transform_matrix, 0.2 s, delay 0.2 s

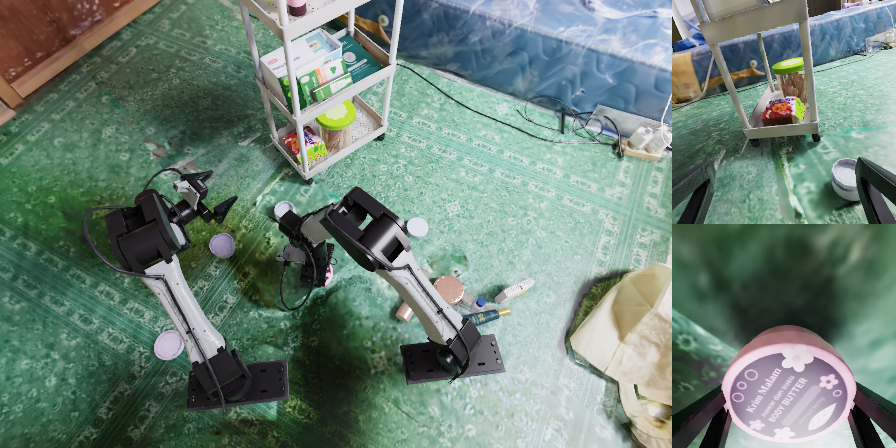R 290 40 42, -4 0 -100, 94 -33 -4, 77. L 498 276 208, 64 -76 -7, -76 -62 -20, 97. Camera -114 14 1070, 47 -3 -88, -11 -99 -2
right matrix: 0.326 0.944 -0.044 0.290 0.945 -0.327 -0.002 0.040 -0.016 -0.041 -0.999 0.042; gripper: 0.077
left matrix: -0.103 -0.761 0.641 0.498 -0.182 -0.619 -0.764 0.276 0.978 -0.195 -0.075 0.208; gripper: 0.097

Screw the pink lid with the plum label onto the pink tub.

right matrix: 0.335 0.942 -0.018 0.298 0.942 -0.335 -0.011 0.040 -0.016 -0.013 -1.000 0.045; gripper: 0.036
left matrix: -0.025 -0.756 0.654 0.494 -0.150 -0.644 -0.750 0.282 0.988 -0.117 -0.097 0.183; gripper: 0.098
